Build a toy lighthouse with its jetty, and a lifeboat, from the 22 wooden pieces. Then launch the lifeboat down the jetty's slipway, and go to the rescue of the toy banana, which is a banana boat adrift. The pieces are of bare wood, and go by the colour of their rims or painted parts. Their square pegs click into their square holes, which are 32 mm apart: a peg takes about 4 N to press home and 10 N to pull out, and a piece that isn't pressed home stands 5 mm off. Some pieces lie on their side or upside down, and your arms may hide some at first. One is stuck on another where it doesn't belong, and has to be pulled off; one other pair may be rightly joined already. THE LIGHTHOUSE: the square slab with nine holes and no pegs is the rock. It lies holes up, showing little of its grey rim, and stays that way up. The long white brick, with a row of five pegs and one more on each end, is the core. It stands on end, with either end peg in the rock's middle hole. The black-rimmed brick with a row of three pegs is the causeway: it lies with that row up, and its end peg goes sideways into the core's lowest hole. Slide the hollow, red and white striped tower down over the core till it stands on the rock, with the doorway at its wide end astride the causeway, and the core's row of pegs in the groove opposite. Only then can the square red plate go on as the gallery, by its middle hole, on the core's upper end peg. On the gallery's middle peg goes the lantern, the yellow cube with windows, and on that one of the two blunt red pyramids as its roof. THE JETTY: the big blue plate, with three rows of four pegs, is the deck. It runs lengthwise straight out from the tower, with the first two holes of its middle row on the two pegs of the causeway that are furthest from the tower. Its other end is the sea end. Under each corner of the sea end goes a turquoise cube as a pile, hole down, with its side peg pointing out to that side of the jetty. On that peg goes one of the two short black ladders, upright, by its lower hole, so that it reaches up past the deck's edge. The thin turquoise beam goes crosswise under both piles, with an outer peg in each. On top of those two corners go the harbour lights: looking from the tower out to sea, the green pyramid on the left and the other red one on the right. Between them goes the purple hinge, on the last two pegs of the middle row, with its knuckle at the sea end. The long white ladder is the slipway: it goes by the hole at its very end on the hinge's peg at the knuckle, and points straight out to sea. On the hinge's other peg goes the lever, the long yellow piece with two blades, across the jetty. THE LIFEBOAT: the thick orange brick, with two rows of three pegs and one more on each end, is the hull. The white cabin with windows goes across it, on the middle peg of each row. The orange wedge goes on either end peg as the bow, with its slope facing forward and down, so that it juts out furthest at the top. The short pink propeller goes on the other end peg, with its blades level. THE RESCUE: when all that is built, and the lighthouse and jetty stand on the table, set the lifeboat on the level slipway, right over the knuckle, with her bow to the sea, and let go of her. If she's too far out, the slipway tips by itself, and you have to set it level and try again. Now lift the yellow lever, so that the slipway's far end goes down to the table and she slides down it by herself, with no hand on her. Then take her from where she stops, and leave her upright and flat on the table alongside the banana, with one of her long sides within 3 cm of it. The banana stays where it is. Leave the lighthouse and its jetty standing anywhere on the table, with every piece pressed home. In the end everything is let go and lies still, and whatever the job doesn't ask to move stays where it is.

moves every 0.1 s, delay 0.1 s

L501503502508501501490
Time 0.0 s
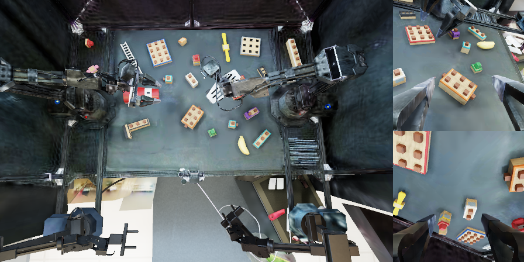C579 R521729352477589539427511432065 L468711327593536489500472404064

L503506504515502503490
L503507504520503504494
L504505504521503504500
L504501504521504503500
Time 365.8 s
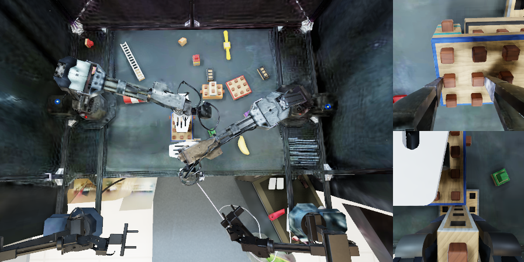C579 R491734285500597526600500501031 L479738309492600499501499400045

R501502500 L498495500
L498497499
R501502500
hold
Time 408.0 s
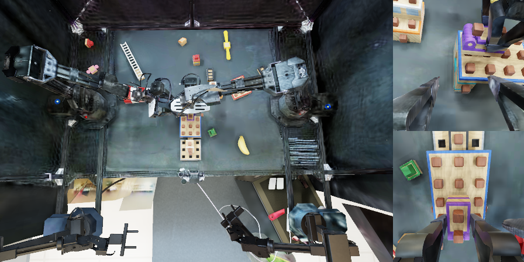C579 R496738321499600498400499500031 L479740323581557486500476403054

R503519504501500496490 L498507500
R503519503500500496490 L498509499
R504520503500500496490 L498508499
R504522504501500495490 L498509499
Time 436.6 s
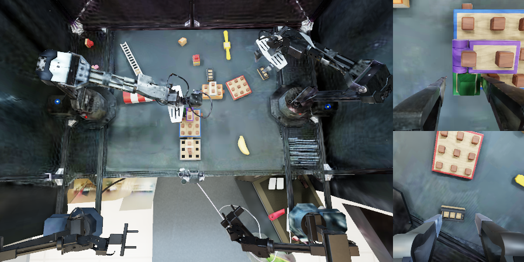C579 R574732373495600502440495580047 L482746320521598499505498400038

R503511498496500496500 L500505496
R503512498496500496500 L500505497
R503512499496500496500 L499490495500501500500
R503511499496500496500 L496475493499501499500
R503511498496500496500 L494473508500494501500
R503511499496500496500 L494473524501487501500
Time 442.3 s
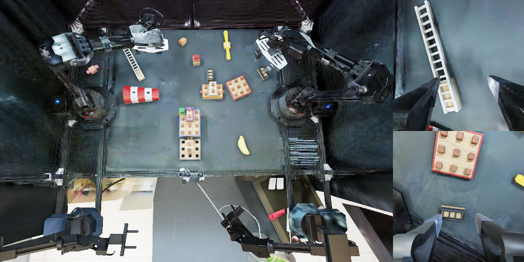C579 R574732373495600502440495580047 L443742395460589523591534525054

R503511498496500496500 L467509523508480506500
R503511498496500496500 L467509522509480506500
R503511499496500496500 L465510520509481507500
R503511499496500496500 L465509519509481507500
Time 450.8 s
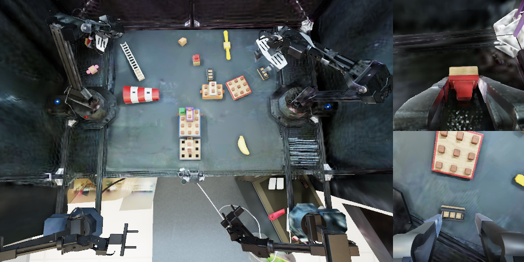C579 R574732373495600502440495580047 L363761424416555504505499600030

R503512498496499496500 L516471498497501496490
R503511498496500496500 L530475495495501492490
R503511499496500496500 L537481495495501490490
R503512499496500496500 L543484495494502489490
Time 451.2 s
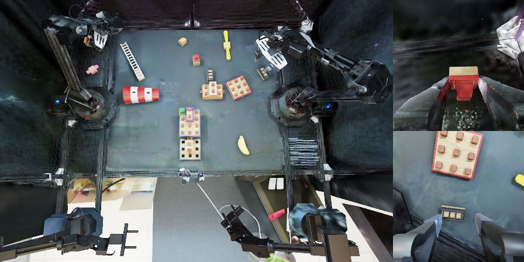C579 R574732373495600502440495580047 L370755421420560500504506600030

R503511498496500496500 L545487495494503487490
R503511499496500496500 L544489496494503487490
R503511499496500496500 L545489495494504487490
R503511499496500496500 L545489493494504487490
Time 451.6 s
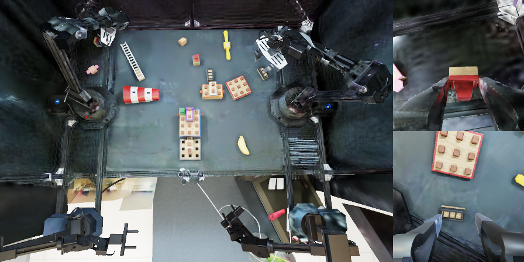C579 R574732373495600502440495580047 L384753418430571495508515599030

R503511498496500496500 L543489493494505488490
R503511499496499496500 L543488492494506488490
R503512498496500496500 L543488490494506487490
R503511498496500496500 L541487492495506487490
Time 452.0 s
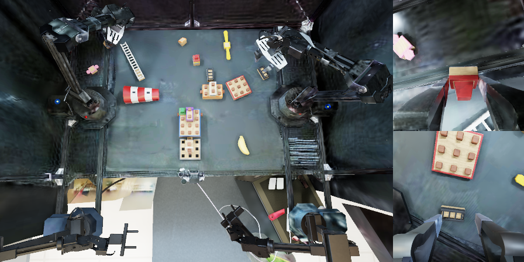C579 R574732373495600502440495580047 L398751413440580491515523596030

R503511499496500496500 L541486491495507487490
R503511499496499496500 L542486490494507487490
R503511498496500496500 L539487490495507488490
R503511498496500496500 L540487489495508487490
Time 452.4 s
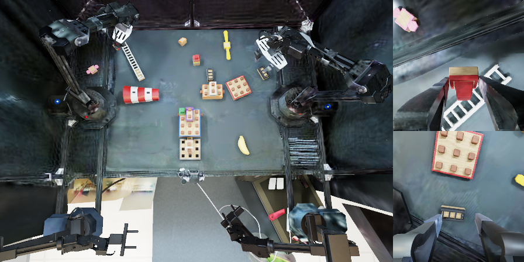C579 R574732373495600502440495580047 L412749409451586487525528593030

R504512498496500495500 L542486487494508486490
R502511499496500496500 L537487488495507488490
R504512498495500495500 L538491487495508488490
R503512498496500496500 L540495485494509487490
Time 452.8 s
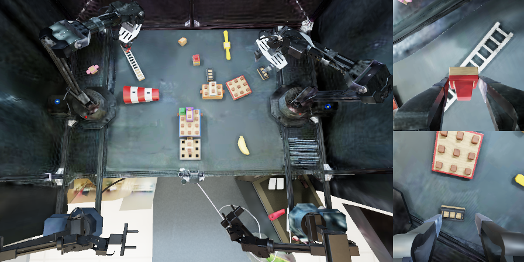C579 R574732373495600502440495580047 L424747403462591483536532588030

R503512498496500496500 L536497487495509489490
R502511499496499496500 L537498486496509488490
R503511499496500496500 L540501485495509487490
R502511498496500496500 L537502485495508488490
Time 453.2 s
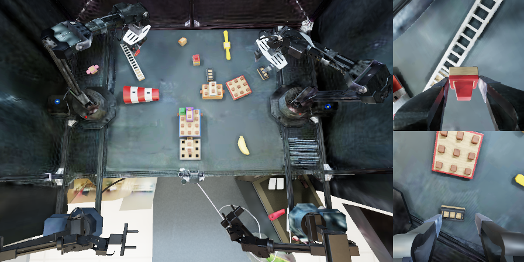C579 R574732373495600502440495580047 L437747397474594479548532582030

R502511498496500496500 L538504484495508488490
R503511498496500496500 L540506482494508488490
R503511499496500496500 L539506483495508488490
R502511498496499496500 L540506481495509488490
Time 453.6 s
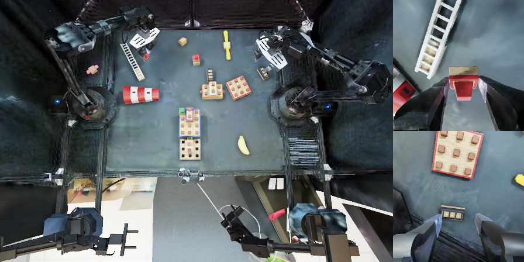C579 R574732373495600502440495580047 L449749391485595474559530575030

R503511498496500496500 L541506480495508487490
R503512498496500496500 L539505480495508488490
R502511498496499496500 L540505478495508488490
R502511499496500496500 L541504477495508487490
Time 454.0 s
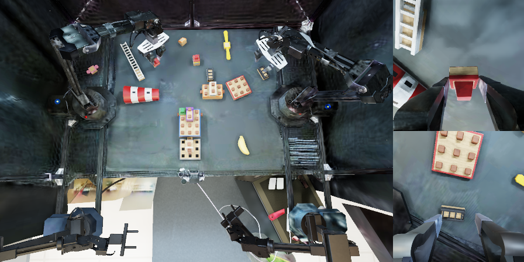C579 R574732373495600502440495580047 L461750384495595468569526568030

R503511498496500496500 L542503477495507486490
R503511498496500496500 L541502476495507486490
R502512498496499496500 L541501474495507486490
R503511498496500496500 L541501473495507487490
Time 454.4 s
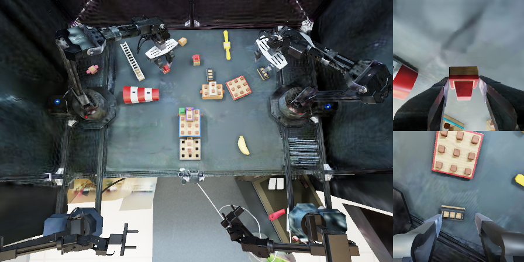C579 R574732373495600502440495580047 L473751376507592462577519561030

R502511498496500496500 L541500472495506486490
R503512498496500496500 L542500472495506486490
R503511498496500496500 L542499472495506486490
R503511498496500496500 L538502474495505487490
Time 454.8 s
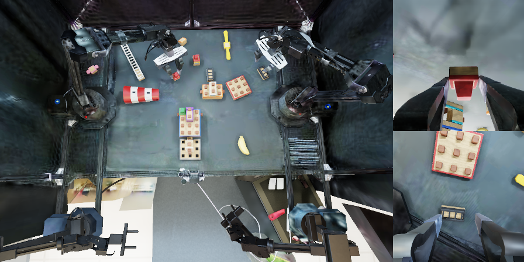C579 R574732373495600502440495580047 L486752366517588456583511555030

R503511499496499496500 L534504476496504488490
R503511498496500496500 L528505480497503490490
R503511499496500496500 L522502485498503492490
R502511499496500496500 L514506491499502496490
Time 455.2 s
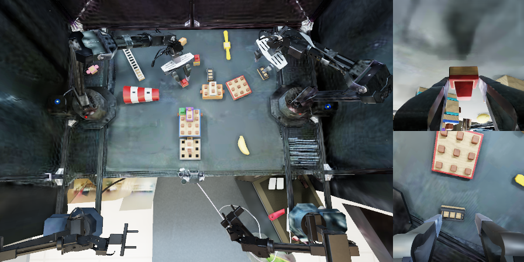C579 R574732373495600502440495580047 L494753360525584451586505552030

R503511498496500496500 L509508495
R503511498496500496500 L506508497
R503512498496500496500 L506506496
R503511498496499496500 L503507495
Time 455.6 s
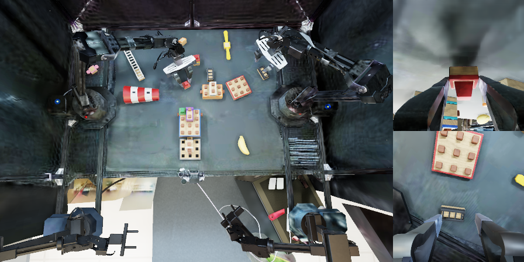C579 R574732373495600502440495580047 L495756359525584451586504551030

R503511498496499496500 L502506495
R503512498495500496500 L503505495
R503511499496500496500 L503506495
R502511499496499496500 L502506495
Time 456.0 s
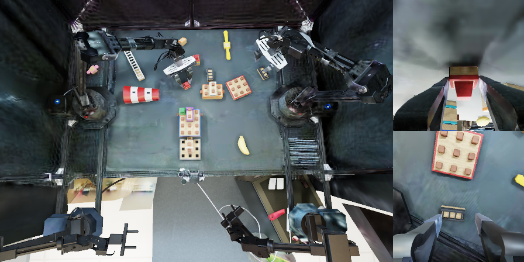C579 R574732373495600502440495580047 L495759359526584451586503551030

R502511499496500496500 L503503495
R503511499496500496500 L502503495
R503511499496500495500 L502502494
R503512498496500496500 L503502495
R503512498496499496500 L502503495
R503511499496500496500 L502503495
R503511499496500496500 L502503495
R503511498496500496500 L501502496
R503511499496500496500 L502502495
R502511498496500496500 L501502495
R503512498496500495500 L501503495
R503511499496499495500 L501502495
R503511499496500496500 L501502495
R502511499496500496500 L501502495
R503511499496500496500 L502502496
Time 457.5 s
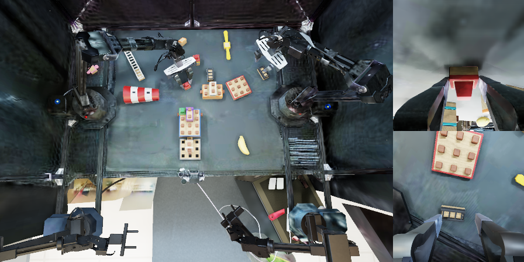C579 R574732373495600502440495580047 L496759359526583451586503551030

R503511498496500496500 L501502496
R502511498496499496500 L501502495
R503511498496499496500 L500503496
R503511498496500496500 L501502496
R502511498496499496500 L501502496
R503511498496500496500 L501502496
R503511498496500496500 L501502496
R503511498496499496500 L501501496
R502511498496500496500 L500502496
R502511499496500496500 L500502496500500501519
R502511499496500496500 L501502496500501500519
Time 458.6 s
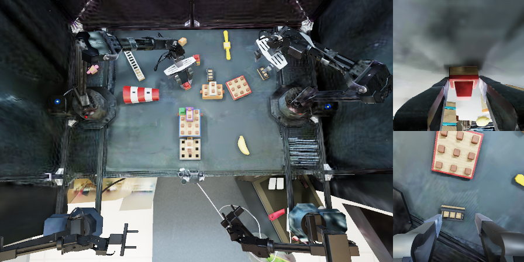C579 R574732373495600502440495580047 L496759359526583451586503551034

R503511499496500496500 L501501497500500500514
R503511498496499496500
R502511498496499496500 L501497500
R502511499496500496500 L500498501
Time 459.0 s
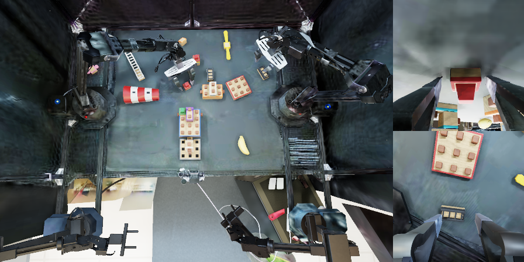C579 R574732373495600502440495580047 L496760358526583451586503550048

R503511498496500496500 L500498501
R502511499496499496500 L494487506499499501500
R503511499496500496500 L489476511499499501500
R503512498496500496500 L489471511502505499500
R503511498496500496500 L494469511506512496500
R503511498496499496500 L498474506508517494500
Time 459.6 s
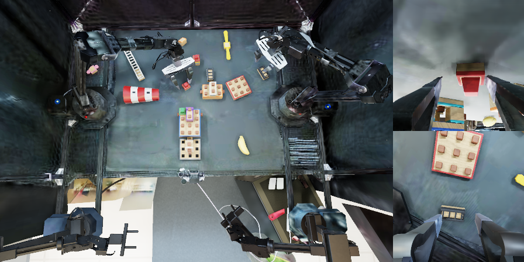C579 R574732373495600502440495580047 L491757358520584450589505544048

R503511499496500496500 L501479503509518493500
R503512498496500496500 L504482500509519493500
R502511498496499496500 L505483499510519493500
R503511498496500496500 L505483499510520493500
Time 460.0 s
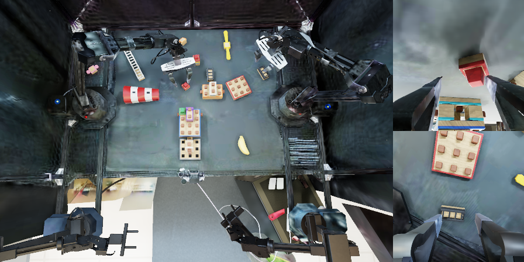C579 R574732373495600502440495580047 L489755357513587453597498523048

R502511499496500496500 L505483500510520492500
R503512498496500496500 L506482503509519492500
R503512498495500496500 L506482502509519493500
R503511498496499496500 L507481502510519493500
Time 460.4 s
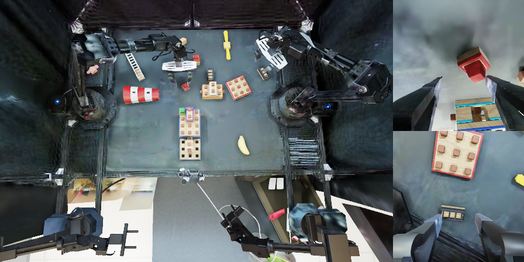C579 R574732373495600502440495580047 L488754355506591458600492498048

R503511498496499496500 L507480501510519493500
R504512498496500496500 L507481502509519493500
R503511499496500496500 L507480503509520493500
R503511499496500496500 L507480503509520494500
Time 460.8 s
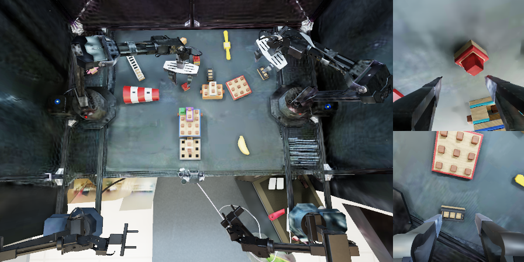C579 R574732373495600502440495580047 L487753353500594465596490473048

R503511499496500495500 L508479503509520494500
R503511498496500496500 L508479503510520494500
R503511499496499496500 L508479504509519494500
R502511499496499496500 L509477503509519494500
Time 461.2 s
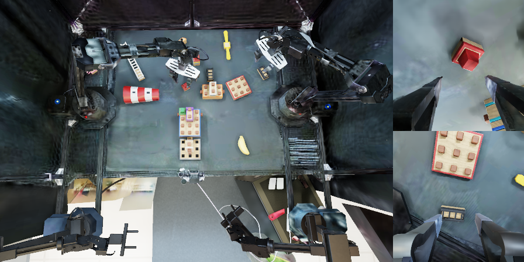C579 R574732373495600502440495580047 L486752352495596474586491450048

R503511498496500496500 L510476504509520494500
R503512498496500496500 L510476504509520494500
R503511498496500496500 L510477503509520494500
R503511498496499496500 L509476503509519494506
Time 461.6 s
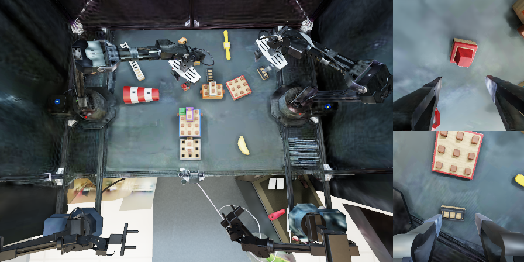C579 R574732373495600502440495580047 L485750353491598483571494429048

R503511499496500496500 L510475503509520494506
R502511498496500496500 L509482503507515495500
R503511499496500496500 L508489503505509496500
R503511498496499496500 L506492504504505496500
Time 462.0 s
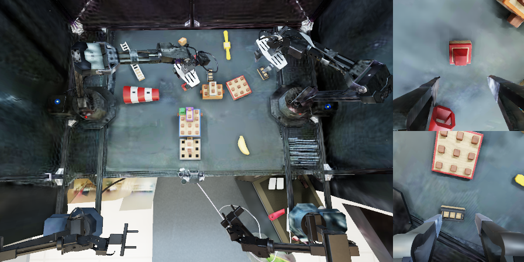C579 R574732373495600502440495580047 L485749353490599491556498417054

R503511498496500496500 L505496503503504497500
R503511498496500496500 L504498504503503498500
R503511499496499496500 L503501502502504499500
R503511498496499496500 L501503502502503499500
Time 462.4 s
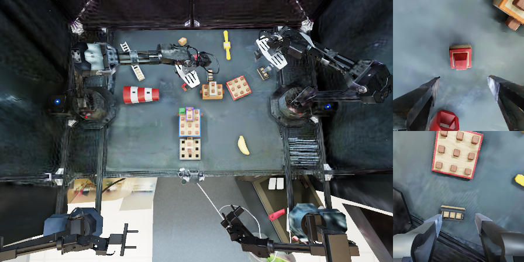C579 R574732373495600502440495580047 L486749354491599494552500415054

R503511499496500496500 L501500502
R503511498496500496500 L501498502
R503511498496500496500 L501497502
R503512498496500496500 L502496502
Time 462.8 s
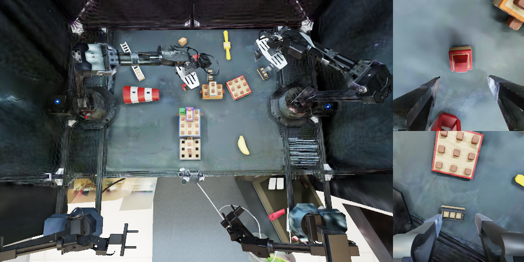C579 R574732373495600502440495580047 L486751354492600495551500414054

R503511498496500496500 L502496503
R504512498496499495500 L501497501
R503511498496500496500 L502496501
R503511499496500496500 L502496502
R502511498496500496500 L502496501
R502511499496500496500 L502496501
R503511498496500496500 L502496502
R503511498496500496500 L501497501
R503511498496500496500 L502496501
R503511498496500496500 L502496502
R503511498496500496500 L502504504501496497500
R503511498496500496500 L501512505501492496500
R503511498496500496500 L500512506501492497500
R503512498496500496500 L501511504500495498500
R502511499496500496500 L500512504
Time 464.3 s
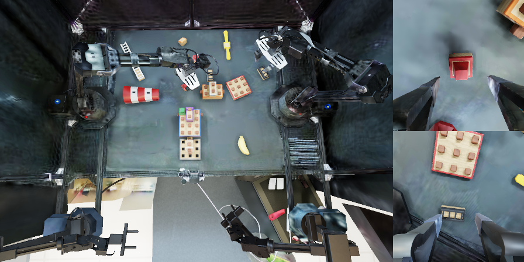C579 R574732373495600502440495580047 L487754354495600496555499416054

R503511498496499496500 L499512504
R503511498496500496500 L499510503
R503511498496500496500 L498508505
R503512498496500496500 L500507504
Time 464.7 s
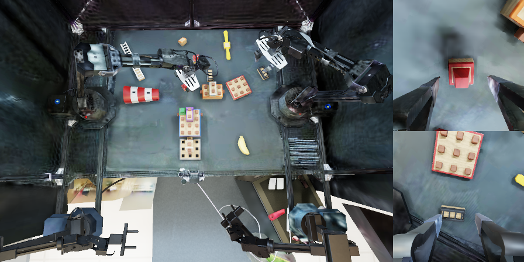C579 R574732373495600502440495580047 L487758354495600496555499417054

R503512498496499496500 L499508505
R502512498496499496500 L499508504
R503511499496500496500 L498507504
R502511498496500496500 L499504504
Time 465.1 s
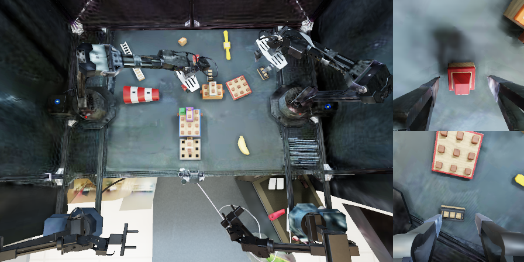C579 R574732373495600502440495580047 L487761354495600496555499417054

R503511498496500496500 L500501504
R503511499496500496500 L499500505500498500466
R502511498496499496500 L498500504500498500466
R503511499496499496500 L499500504500498500479
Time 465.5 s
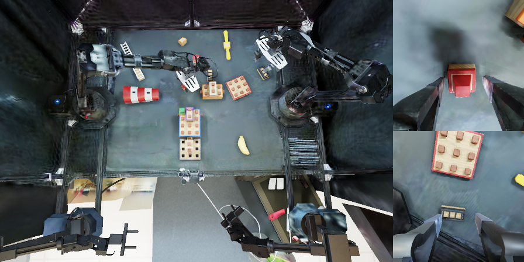C579 R574732373495600502440495580047 L487761354495600496555499417030

R503512498496500496500 L499499504500498500490
R503511498496500496500 L500499504500498500490
R503511498496500496500 L499500504500498500490
R502511498496500496500 L500499503
R503512498496500496500 L499499505
R503512498496499496500 L499500504
R503511498496500496500 L499500504
R503511498496500496500 L499500504
R503512498496500496500 L500499504
R503511498496500496500 L500499505
R503512498495500495500 L498500505
R503512498496500496500 L500499504
R503511498496500496500 L499500505
R503511499496500496500 L499499504
R503511498496500496500 L500499504
R502512498496499496500 L499500505
R502511499496499496500 L500499503
R503511499496500496500 L499500504
R503511498496500496500 L499499504
R502511498496499496500 L500499504
R502511498496500496500 L499499504
R502511498496500496500 L499500505
R502511499496500496500 L499499504
R503512498496500496500 L500499504
R503511499496499496500 L499499504
R503511499496499496500 L499500504
R503512498496500496500 L500500504
R503511498496500495500 L499499504
R502511498496500496500 L499499504
R503511498496499496500 L499500504
R503511499496500496500 L499500504
R503511498496500496500 L499499504
R503511498496499496500 L499499505
R502511499496499496500 L499500504
R503511498496500496500 L499499504
R502511499496500496500 L500499503
R503511498496500496500 L499500504
R503511498496499496500 L500499504
R503512498495499496500 L500499504
R503511498496500496500 L499500504
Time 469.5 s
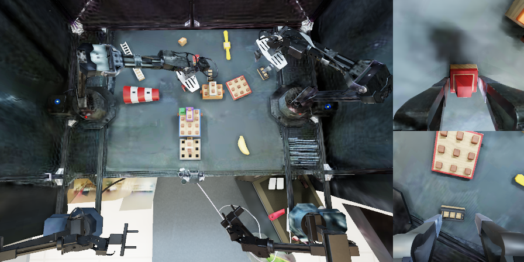C579 R574732373495600502440495580047 L487761354495600496555499417030

R503511498496500496500 L500499504
R504511498496500495500 L499500504
R503511499496500496500 L500500504
R502511498496500496500 L501484505500498499490
R502511499496500496500 L503469503500498498490
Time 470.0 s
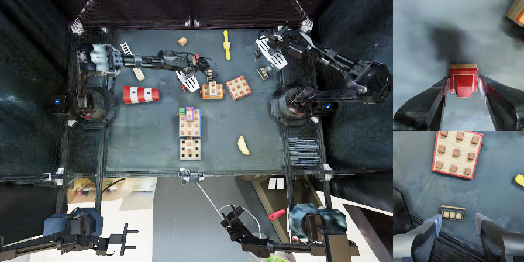C579 R574732373495600502440495580047 L486761354495600496556499417030

R502511498496500496500 L512455491500505497490
R503512499496499496500 L523442477500512496490
R502511499496499496500 L527445462500518496490
R503511498496500496500 L527451451500522498490
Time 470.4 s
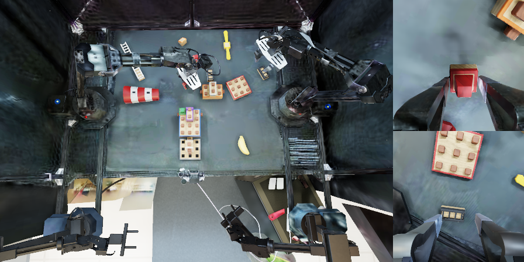C579 R574732373495600502440495580047 L490749350493600496549499413030

R503511498496500496500 L524459451500521497490
R502511498496500496500 L518468457500519498490
R503511499496500496500 L515475464500516498490
R503511499496500496500 L513481464500516499490
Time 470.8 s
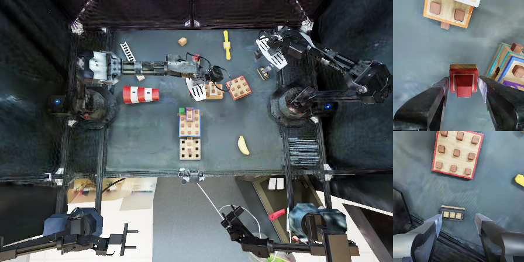C579 R574732373495600502440495580047 L495738336494600497528499404030

R502511498496500496500 L513483462500516499490
R503511499496500496500 L511485463499515498490
R503511498496499496500 L509492466499514498490
R503512499496499496500 L508498471499511498490
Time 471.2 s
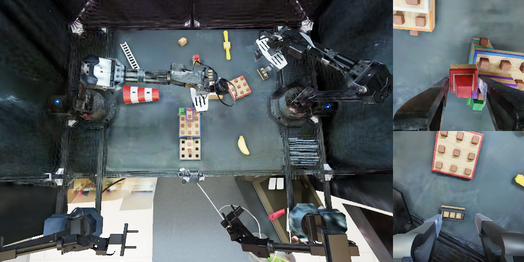C579 R574732373495600502440495580047 L497735325493600497511498401030

R503512498496500495500 L507500477500509498490
R502511498496500496500 L506500481500508498490
R503511498496500496500 L505501488500505498490
R503511498496500496500 L504502492500503498490
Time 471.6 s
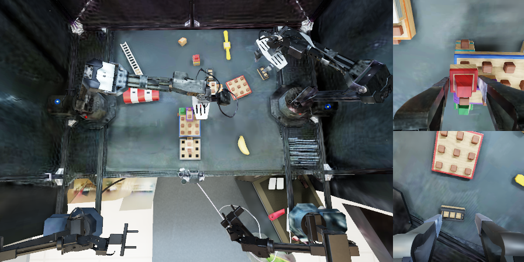C579 R574732373495600502440495580047 L498737320493600498503498400030

R502512498496500496500 L503502496
R503512498496500496500 L502503498
R503511498496500496500 L499505497
R503511499496500496500 L499508498
